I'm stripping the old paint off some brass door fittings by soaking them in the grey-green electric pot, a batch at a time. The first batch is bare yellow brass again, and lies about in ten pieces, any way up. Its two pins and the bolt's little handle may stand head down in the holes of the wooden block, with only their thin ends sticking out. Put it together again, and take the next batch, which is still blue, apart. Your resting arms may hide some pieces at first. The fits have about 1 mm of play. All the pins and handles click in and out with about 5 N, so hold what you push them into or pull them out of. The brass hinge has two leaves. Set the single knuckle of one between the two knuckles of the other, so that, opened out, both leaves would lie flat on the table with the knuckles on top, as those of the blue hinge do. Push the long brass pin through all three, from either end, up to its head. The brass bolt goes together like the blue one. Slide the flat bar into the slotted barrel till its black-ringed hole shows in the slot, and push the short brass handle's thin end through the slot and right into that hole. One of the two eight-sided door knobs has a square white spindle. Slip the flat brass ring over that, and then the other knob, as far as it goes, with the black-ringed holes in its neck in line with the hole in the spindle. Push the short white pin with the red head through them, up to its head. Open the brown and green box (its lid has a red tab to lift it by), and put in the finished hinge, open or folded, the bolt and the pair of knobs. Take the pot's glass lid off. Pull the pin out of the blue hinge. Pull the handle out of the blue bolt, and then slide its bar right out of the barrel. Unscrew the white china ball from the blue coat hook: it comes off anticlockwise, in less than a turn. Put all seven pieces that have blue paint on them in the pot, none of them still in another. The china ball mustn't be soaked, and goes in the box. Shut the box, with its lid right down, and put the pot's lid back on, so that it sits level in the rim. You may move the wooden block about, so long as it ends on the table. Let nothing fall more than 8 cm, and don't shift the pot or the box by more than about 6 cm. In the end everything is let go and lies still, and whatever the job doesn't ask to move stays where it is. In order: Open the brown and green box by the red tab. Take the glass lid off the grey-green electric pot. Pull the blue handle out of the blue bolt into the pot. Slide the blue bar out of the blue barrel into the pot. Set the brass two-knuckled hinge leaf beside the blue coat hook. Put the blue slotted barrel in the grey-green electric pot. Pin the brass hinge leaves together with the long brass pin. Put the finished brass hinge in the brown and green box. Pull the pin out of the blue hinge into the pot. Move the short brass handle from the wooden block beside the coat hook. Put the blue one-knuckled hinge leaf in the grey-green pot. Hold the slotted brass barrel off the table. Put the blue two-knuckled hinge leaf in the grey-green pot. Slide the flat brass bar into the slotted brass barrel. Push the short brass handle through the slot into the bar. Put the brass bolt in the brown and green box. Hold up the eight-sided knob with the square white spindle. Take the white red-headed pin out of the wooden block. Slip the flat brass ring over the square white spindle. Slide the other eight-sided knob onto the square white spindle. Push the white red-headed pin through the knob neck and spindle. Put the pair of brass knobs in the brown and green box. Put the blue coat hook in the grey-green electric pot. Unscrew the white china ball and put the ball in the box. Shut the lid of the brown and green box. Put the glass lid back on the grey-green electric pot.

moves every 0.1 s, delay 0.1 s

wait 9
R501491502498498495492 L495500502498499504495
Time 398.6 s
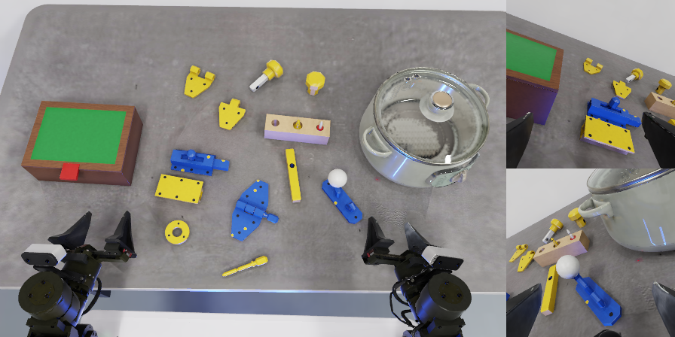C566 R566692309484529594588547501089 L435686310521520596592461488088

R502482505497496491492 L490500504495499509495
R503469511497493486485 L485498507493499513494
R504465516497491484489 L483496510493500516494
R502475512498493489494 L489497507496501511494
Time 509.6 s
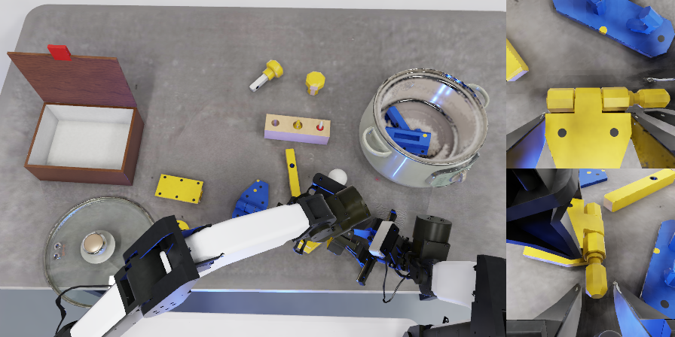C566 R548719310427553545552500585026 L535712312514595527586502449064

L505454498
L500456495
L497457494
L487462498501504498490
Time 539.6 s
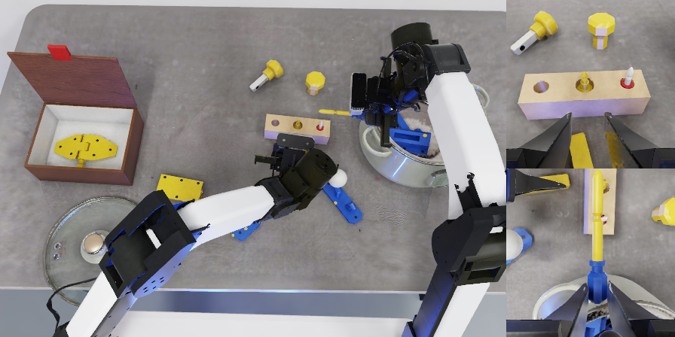C566 R557679360480595524507477597015 L526703357512552585599502485026

R516499515504492501490 L500498519502497498500
R517499514504492500490 L500496510503498498500
R521499517505491500490 L501495505503499498500
R529501520506491499490 L502494505503499498500
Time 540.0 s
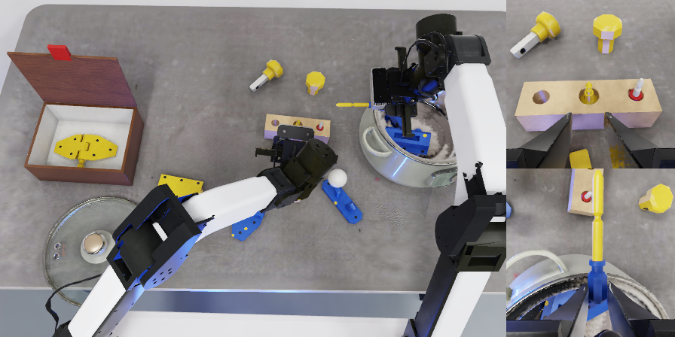C566 R564678365479594527499472596015 L526704361510553584599502487026

R520501514505494500490 L501494505503498498500
R519501512505493500490 L501494505503498498500
R523500514506492500490 L500495504503498499500
R532502516506492499490 L500497503
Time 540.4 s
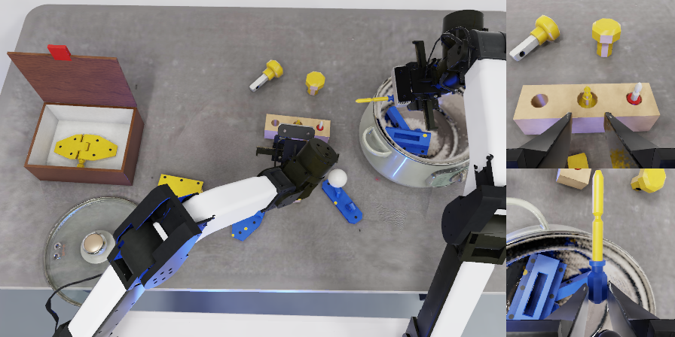C566 R576679370480593531489466594015 L527703362511551585599501487026

R522502512504494499490 L500498502
R519505510504493499490
R522507510505492499490
R526509510505493499490
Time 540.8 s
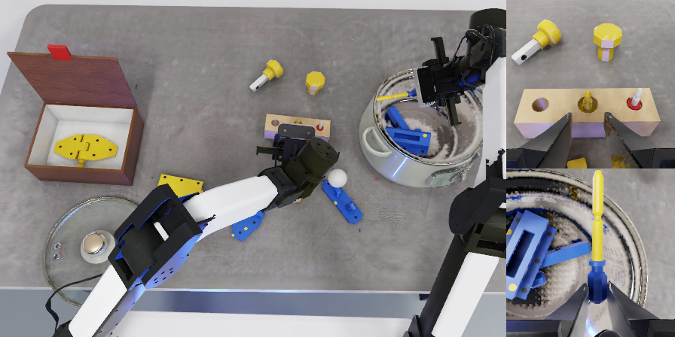C566 R587680374481592534481462591015 L527703362510550586599501488026

R521517509503495499490
R510524508502495501490
R503525507501496502490
R501523505
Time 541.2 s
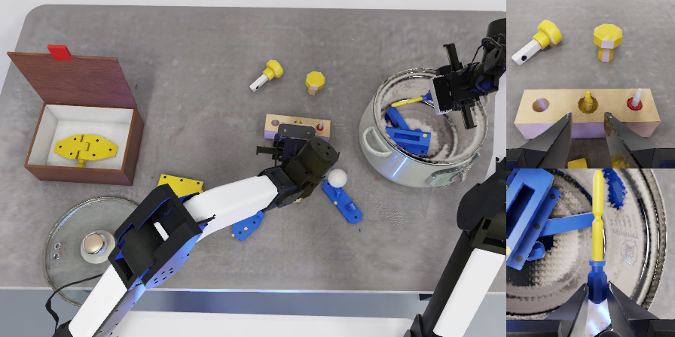C566 R595687376481591536476460589015 L527702362510550586599501488026

R499518504
R497516504
R497510504501499502490
R496508503
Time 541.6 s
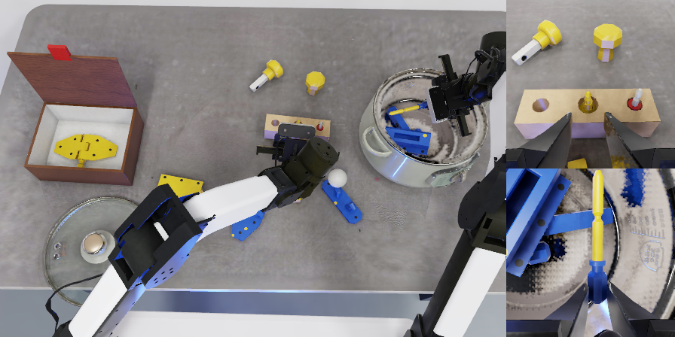C566 R596694376481592535475461589015 L527702362510550586599501488026

R496506503
R496507502
R496507503
R496509502
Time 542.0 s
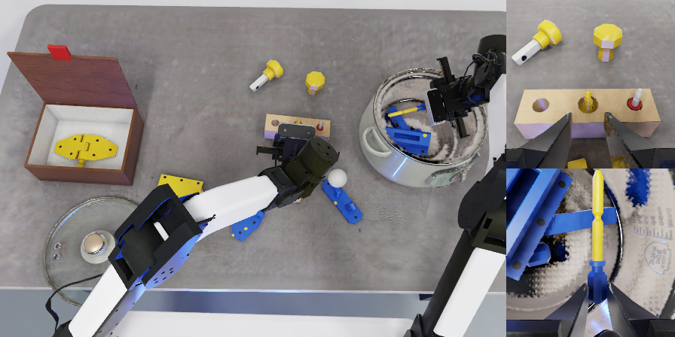C566 R597697376481592535475461589015 L527702362510550586599501488026

R496507503
R496504502
R496501502
R496500502500500502514
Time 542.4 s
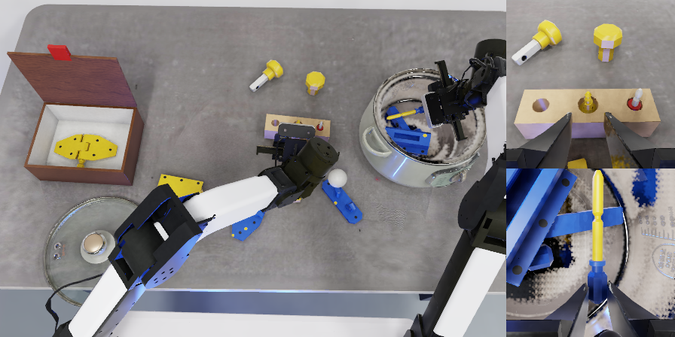C566 R597699376481592535475461589015 L527702362510550586599501488026

R496500502501500502512
R496500502501499502510
R497500502
R498500501
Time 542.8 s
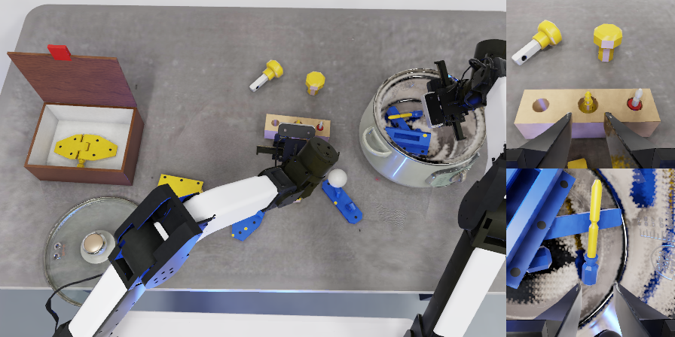C566 R596699376480591536475460588025 L527702362510550586599501488026

hold
hold
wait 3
L501505508
L502509515
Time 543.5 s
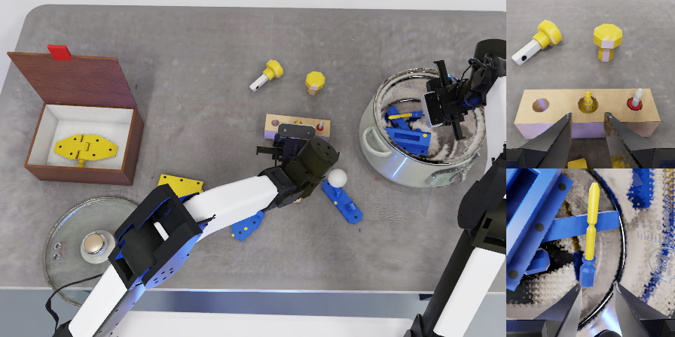C566 R596699376479591536475460588025 L527703363510550586599501488026

L501512518
L501509514
L501505511
L503504508
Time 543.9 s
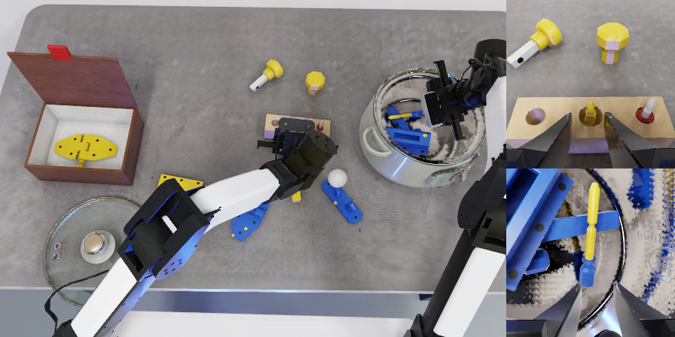C566 R596699376479591536475460588025 L527706368509550586599502489026

L502505508
L501504505
L501504505
L501503506
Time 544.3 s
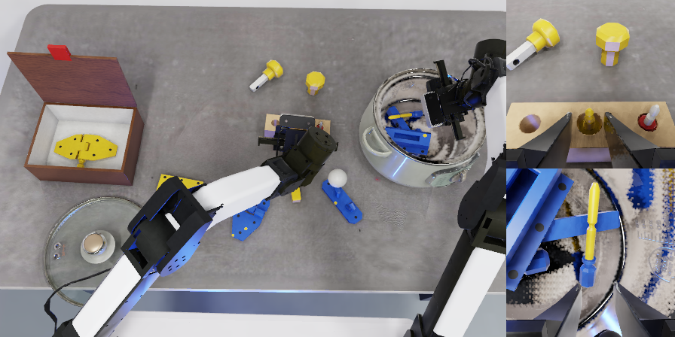C566 R596699376479591536475460588025 L528707371509550586599501489026

L501505508
L501505507
L501503503
L500502501
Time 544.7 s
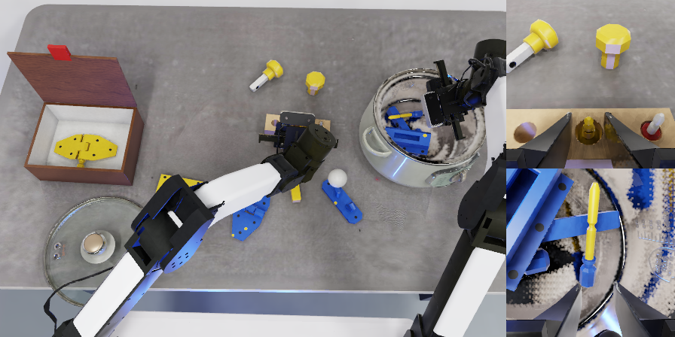C566 R596699376479591536475460588025 L528708373509549586599501489026

L500501500499501499474
L500501500499501499474
L500501500499501500487
L500501500499500500492
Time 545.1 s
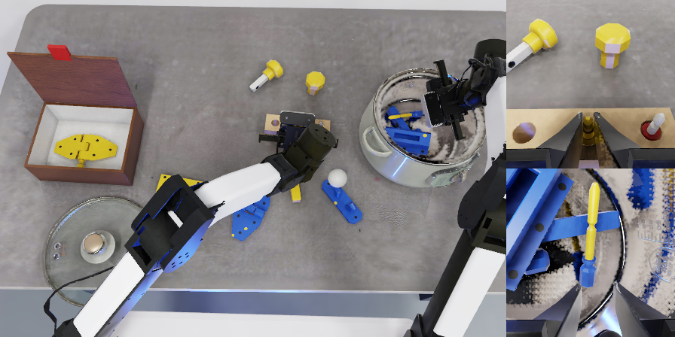C566 R596699376479591536475460588025 L528709373509550586599501489009

L500501500499500500492
L500501500499500500492
hold
hold
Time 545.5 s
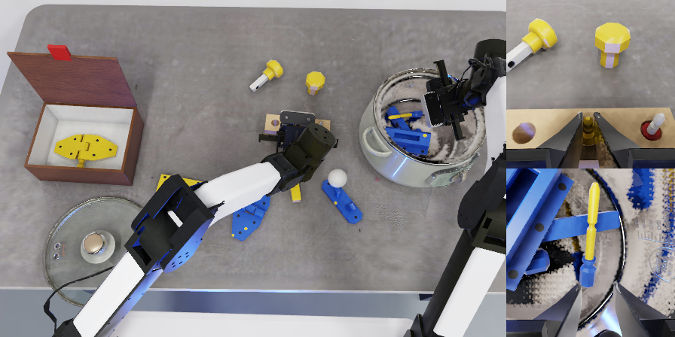C566 R596699376479591536475460588025 L528709373510550586599501488009

hold
hold
L500495500
L500490500
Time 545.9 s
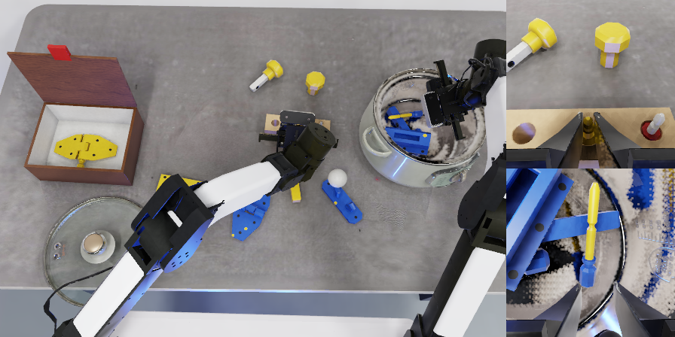C566 R596699376479591536475460588025 L528709373510550586599501488009

L500483500
L500476501
L500471501
L500470500501500498492
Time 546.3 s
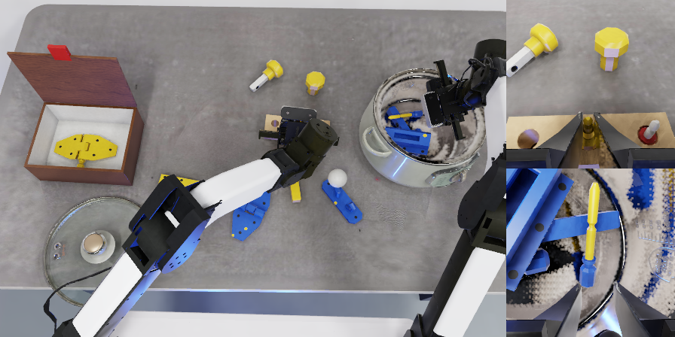C566 R596699376479591536475460588025 L528705373509552585599502488009

L502477497498500496492
L504482495495501494492
L507493489490501492492
L508501485487501490492
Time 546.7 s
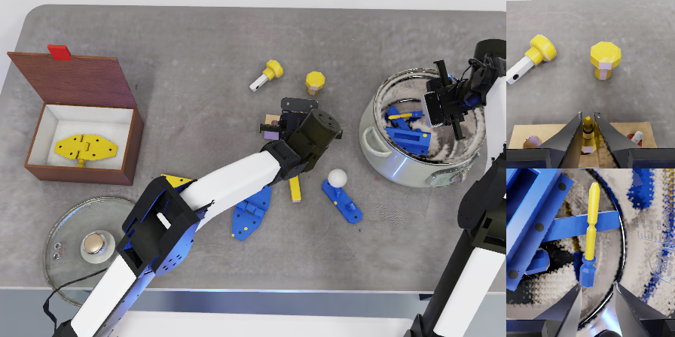C566 R596699376479591536475460588025 L529699371512555582599498487009

L508506481484500489492
L508507479483500488492
L506505477482499488492
L506504477482498488492
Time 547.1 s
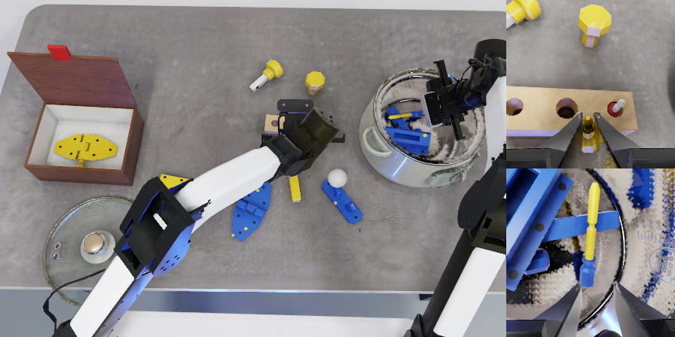C566 R596699376479591536475460588025 L531702364520570569598483488009

L504502476481496490492
L503502475481495491492
L501501474481495491492
L501502473481494492492
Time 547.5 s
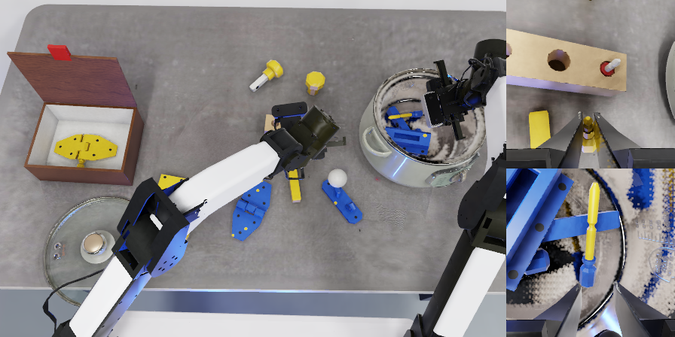C566 R596699376479591536475460588025 L533705355527582550596471498009

L500500473481493493492
L500501472481493494492
L499504472481493494492
L499505472481492494492
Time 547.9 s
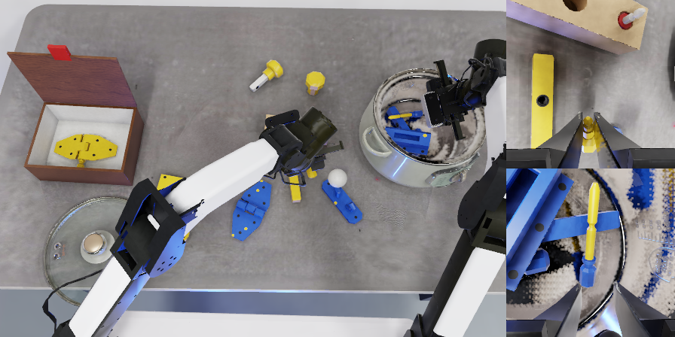C566 R596699376479591536475460588025 L532707345530590531593465513009

L498505472481491496492
L497506472480491497492
L496505472480491498492
L497505473481491498492
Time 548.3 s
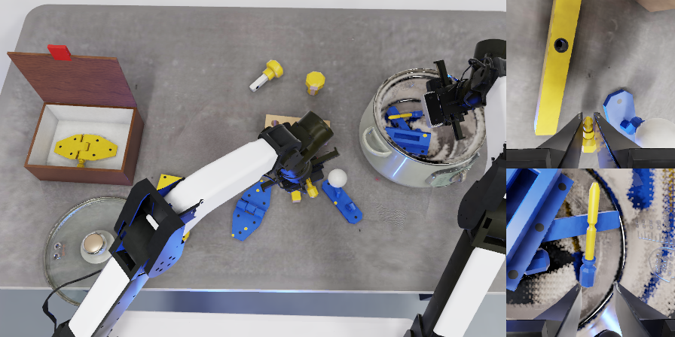C566 R596699376479591536475460588025 L532710335532594510589466531009

L496505473481490499492
L496505472480490500492
L495503472480490500492
L495502473480489501492
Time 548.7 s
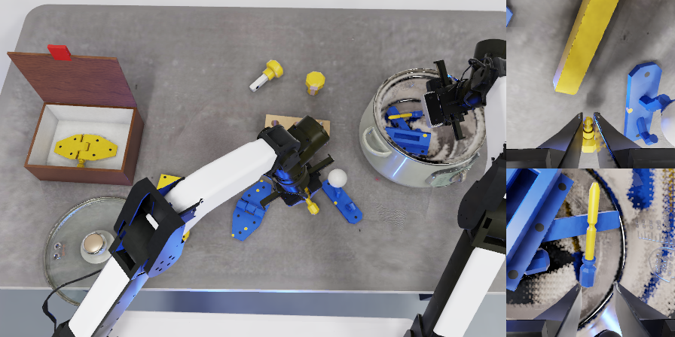C566 R596699376479591536475460588025 L531711325534594491584475549009

L494501473480489502492
L495499473481489502492
L495502476482491503492
L496504479484492503492
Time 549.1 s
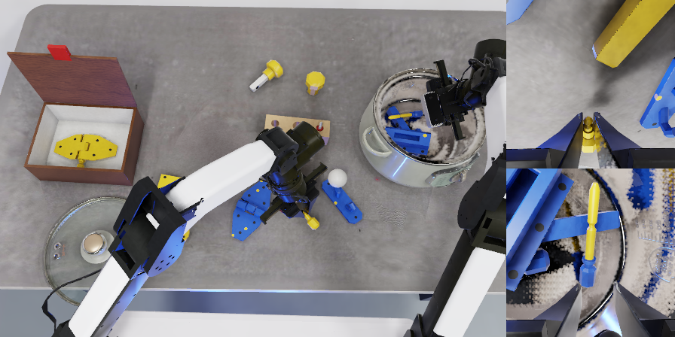C566 R596699376479591536475460588025 L529712317535590474577489563009

L497503487490495502492
L497508493495497502492
L498510496497498502492
L498512497498498502492
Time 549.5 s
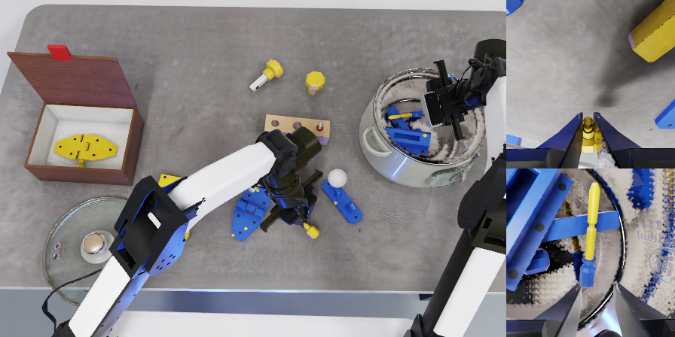C566 R596699376479591536475460588025 L529713313535587466573497568009

L498510497
L499507498499499501492
L499507498
L499508498
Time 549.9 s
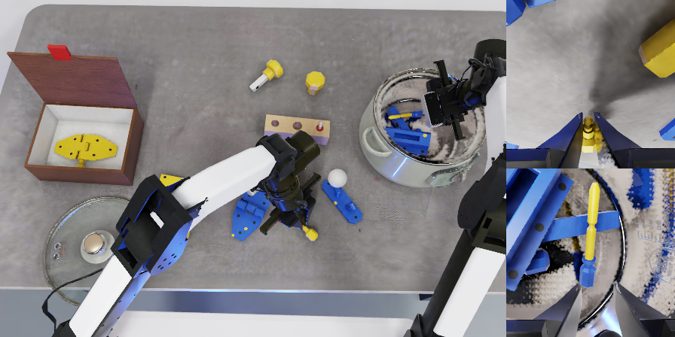C566 R596699376479591536475460588025 L529716312535587466572499569009

L499509498
L499507498
L499504498
L499502498
